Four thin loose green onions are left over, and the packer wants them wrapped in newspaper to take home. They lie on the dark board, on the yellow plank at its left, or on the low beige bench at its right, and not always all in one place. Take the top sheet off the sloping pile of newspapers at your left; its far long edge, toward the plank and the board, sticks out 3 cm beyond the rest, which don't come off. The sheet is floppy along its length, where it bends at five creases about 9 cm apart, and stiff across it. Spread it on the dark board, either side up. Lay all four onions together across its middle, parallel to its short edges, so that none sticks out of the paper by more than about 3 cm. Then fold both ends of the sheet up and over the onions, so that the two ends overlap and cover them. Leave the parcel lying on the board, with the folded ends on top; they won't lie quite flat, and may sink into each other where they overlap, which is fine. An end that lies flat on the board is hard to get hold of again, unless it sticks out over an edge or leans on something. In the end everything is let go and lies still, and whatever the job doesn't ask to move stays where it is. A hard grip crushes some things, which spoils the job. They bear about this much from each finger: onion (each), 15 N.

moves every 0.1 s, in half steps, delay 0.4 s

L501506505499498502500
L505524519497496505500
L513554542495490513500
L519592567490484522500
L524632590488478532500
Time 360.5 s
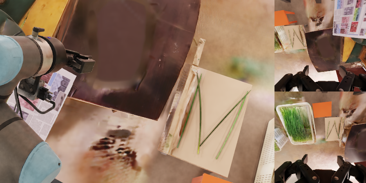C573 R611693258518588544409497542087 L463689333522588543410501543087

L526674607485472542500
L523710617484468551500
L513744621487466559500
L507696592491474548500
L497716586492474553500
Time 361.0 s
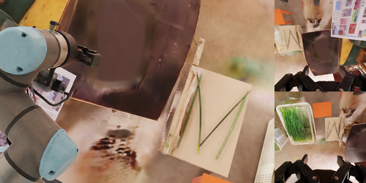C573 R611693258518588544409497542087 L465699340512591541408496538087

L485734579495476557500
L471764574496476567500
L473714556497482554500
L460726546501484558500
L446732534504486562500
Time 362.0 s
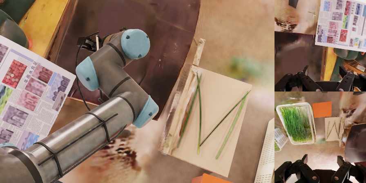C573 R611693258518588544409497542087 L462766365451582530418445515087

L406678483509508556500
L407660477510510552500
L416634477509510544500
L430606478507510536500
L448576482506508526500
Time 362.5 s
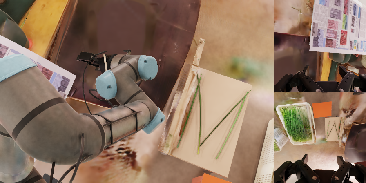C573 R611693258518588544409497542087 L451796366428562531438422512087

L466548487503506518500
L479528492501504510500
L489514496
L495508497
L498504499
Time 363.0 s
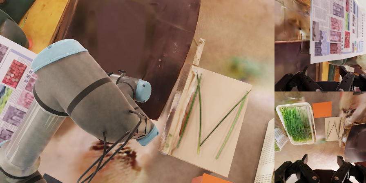C573 R611693258518588544409497542087 L440815362418544536457410511087

hold
hold
hold
hold
hold
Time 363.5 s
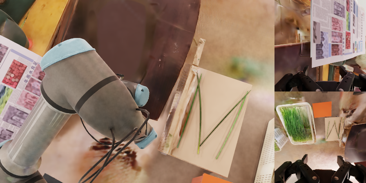C573 R611693258518588544409497542087 L438818362417541538460409511087

L490504506
L481510510
L471516514
L465518517
L462520517
L460522518
L460522518
L463502516500498500493
L468480512500498500493
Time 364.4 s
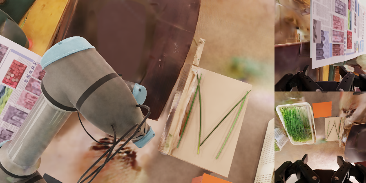C573 R611693258518588544409497542087 L435820363417541538460409511087

L479446484500498500476
L490418457500500500476
L492426445500500500467
L493446440500500500469
L489466443500500500481
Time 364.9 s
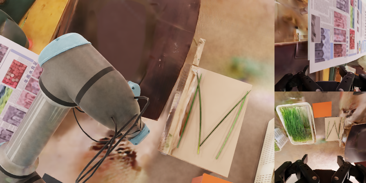C573 R611693258518588544409497542087 L429821365417541537460409511085

L487482446500500500486
L485488450
L487492451
L487494455
L487498455501500498488
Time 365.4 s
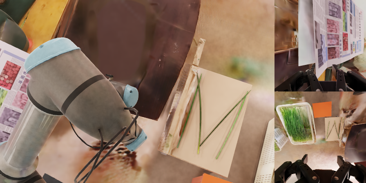C573 R611693258518588544409497542087 L428812358417541537461409511051

L487500455501500498488
L487502455501498498488
L485502454
L485502454
L486502453
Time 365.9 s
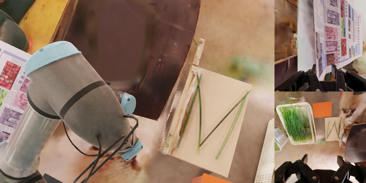C573 R611693258518588544409497542087 L426811351417540538461409511049

L486502453
L489502463
L489502463500500500487
L487502462500500500487
L486502460500500500487
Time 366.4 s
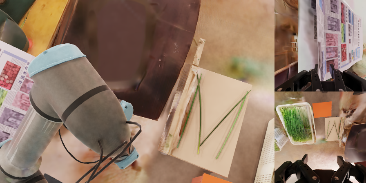C573 R611693258518588544409497542087 L423812344417541537460409511037

L486502457
L485504454
L485504454
L487504455
L487504462
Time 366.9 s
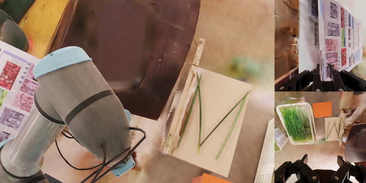C573 R611693258518588544409497542087 L421812338416540537461409511026

L488502465500500500488
L488502468500500500488
L490502469500500500488
L489502471
L490502473
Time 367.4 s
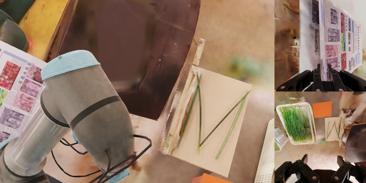C573 R611693258518588544409497542087 L419813332417540537461409511024

L492502474
L492502477
L493502480
L492502482
L494502483
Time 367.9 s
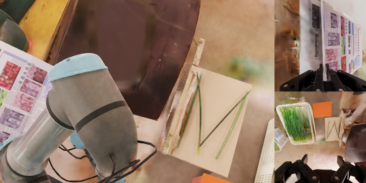C573 R611693258518588544409497542087 L418813328417540538461409511012

L495502485
L495502485
L496502486
L495502488
L497502489
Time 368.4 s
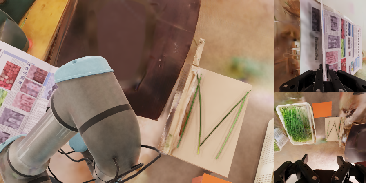C573 R611693258518588544409497542087 L417813325417540538461409511012

L496500491
L496500491
L496500491
L496500491
L496502491
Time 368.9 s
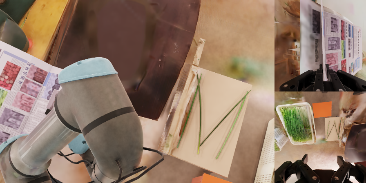C573 R611693258518588544409497542087 L416813323417540538461409511012

L496502491
L496502491
L496500491
L498500492
L499500495
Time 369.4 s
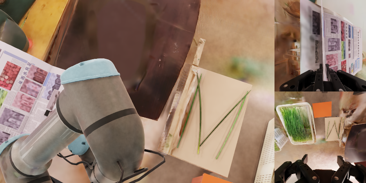C573 R611693258518588544409497542087 L416813322417540538461409511012

L499500495
hold
hold
L499500497500500500488
L499500497500500500488
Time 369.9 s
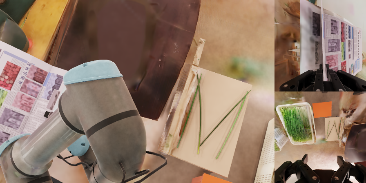C573 R611693258518588544409497542087 L416814321417540538461409511012

L500500500500500500488
hold
hold
hold
hold
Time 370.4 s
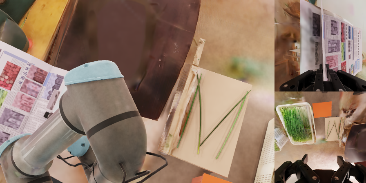C573 R611693258518588544409497542087 L415814320417540538461409511008

hold
hold
hold
hold
L508500502499500497498
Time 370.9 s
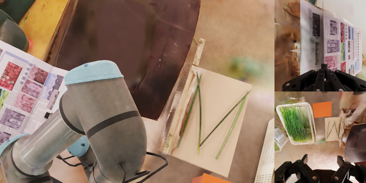C573 R611693258518588544409497542087 L415814320417540537461409511002

L530502508499498495498
L563498518494494490498
L604490532488492484497
L643470548483490477498
L676436562479488469498
L699390575475488463498
L710334584474490457498
L663354566480494467498
L652306565480496463498
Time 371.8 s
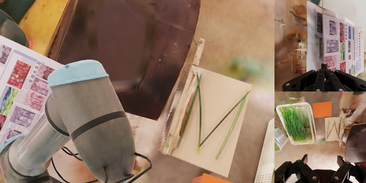C573 R611693258518588544409497542087 L426813324418547533455412513002

L631258557479498460498
L598296542484498468498
L580246534483500462498
L549306519488502472498
L533262510487504467498
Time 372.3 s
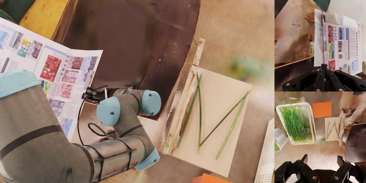C573 R611693258518588544409497542087 L454793335427565523439424521002

L510224494487506462498
L502272489490504469498
L481250473491506467498
L460250456491508467498
L462304462494506474498
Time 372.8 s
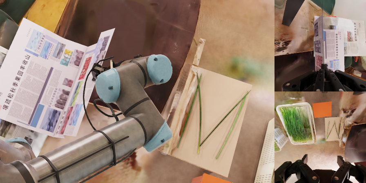C573 R611693258518588544409497542087 L466759341440578518427437527002

L452310451496508475498
L450338450496506479498
L454370455497506482498
L466410467498504487498
L478446478498502492498
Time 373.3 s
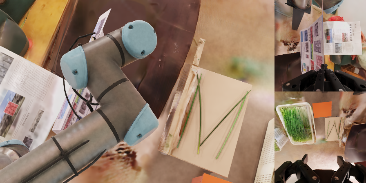C573 R611693258518588544409497542087 L464723337454588515418452532002

L489472487
L495486493
L498494496
L499496497
hold
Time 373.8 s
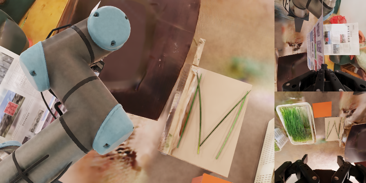C573 R611693258518588544409497542087 L458705332462591515416459535002

hold
hold
L514498504
L552490514500498496498
L609478528498496487498
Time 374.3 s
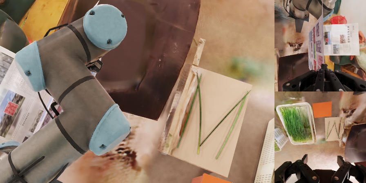C573 R611693258518588544409497542087 L458704331463592515415460535002

L677468545498494480498
L745460556495494472498
L710468547495494476498
L754470547494494471498
L789478544490492469498
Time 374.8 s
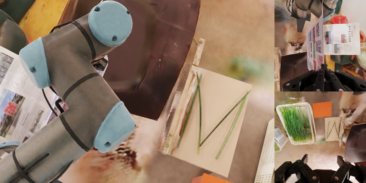C573 R611693258518588544409497542087 L463702332464592514414462534002

L739486534492494474498
L774492529489494471498
L702498517491496479498
L737506514491496476498
L755514506489494475498
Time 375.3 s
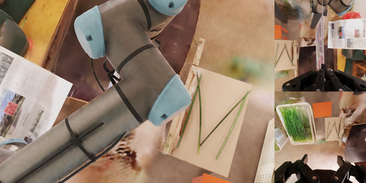C573 R611693258518588544409497542087 L498697340478597511409475532002

L709514502490496481498
L713520496489496480498
L690522491489496482498
L657520491492498486498
L612518493494498490498
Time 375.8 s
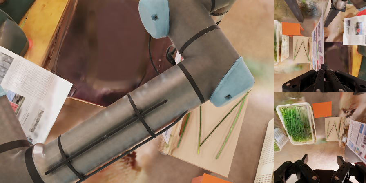C573 R611693258518588544409497542087 L534696343490599505405489531002

L569512496497500494498
L538510499
L519506499
L510506499
L507506500
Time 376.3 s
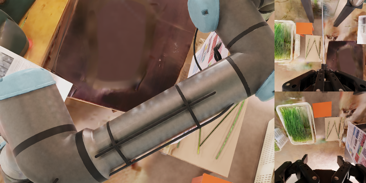C573 R611693258518588544409497542087 L560698342499600500404499529002

L504504500
L502504501
hold
hold
hold
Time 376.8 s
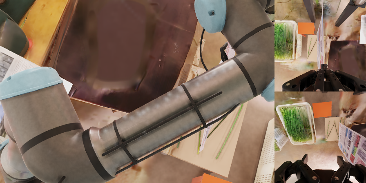C573 R611693258518588544409497542087 L563699342500600500405500530002

hold
hold
hold
hold
hold
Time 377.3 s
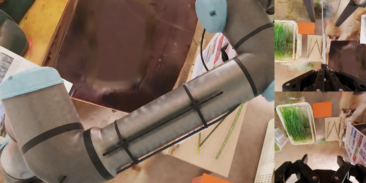C573 R611693258518588544409497542087 L564699342500600500405500530002

hold
hold
hold
hold
L496508511
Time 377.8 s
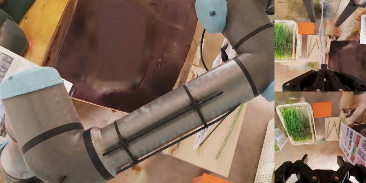C573 R611693258518588544409497542087 L563700342500600500405500530002

L483534550498500499498
L461576607497500498498
L427630675493500496498
L434620654493500496498
L393660702491500495498
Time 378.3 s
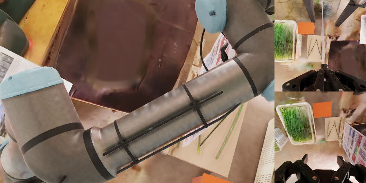C573 R611693258518588544409497542087 L563700342500600500404500530002

L414626654493500496498
L360672699491500495498
L386636654493500496498
L322686697493500492498
L355648652495500493498
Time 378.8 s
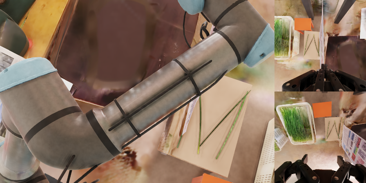C573 R611693258518588544409497542087 L554715363502600497404502530002

L283698684494500490498
L325656639497500494498
L366618601
L301658616498500492498
L342626587497500494498
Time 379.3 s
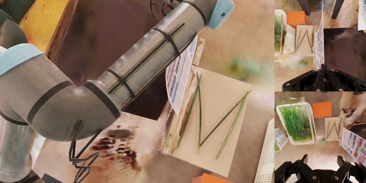C573 R611693258518588544409497542087 L533738390505600494405506529002

L254682610497500489498
L300646583498500492498
L232688585500500488498
L290646559501500491498
L236676549500498488498
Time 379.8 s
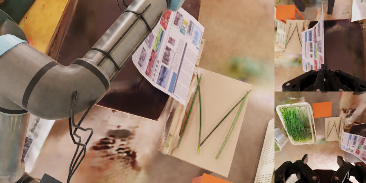C573 R611693258518588544409497542087 L506760409508599492405510529002

L299634532501498491498
L261656519502498489498
L322618508502500492498
L301628496503500490498
L311622488503500490498
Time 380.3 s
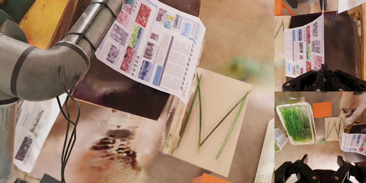C573 R611693258518588544409497542087 L471784421513599492405515529002

L338604485502500492498
L383576486501500494498
L430550490
L463530492
L483518497
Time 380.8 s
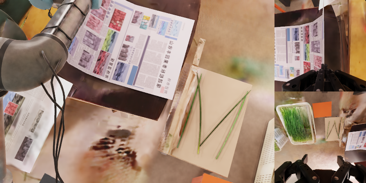C573 R611693258518588544409497542087 L441803422518598493406519529002

L492510498
L498508499
L500506500
hold
hold
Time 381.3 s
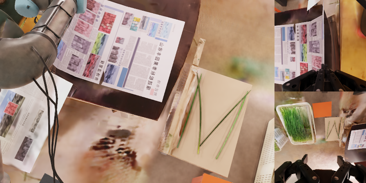C573 R611693258518588544409497542087 L429810421520598494407521529002

hold
hold
hold
hold
hold
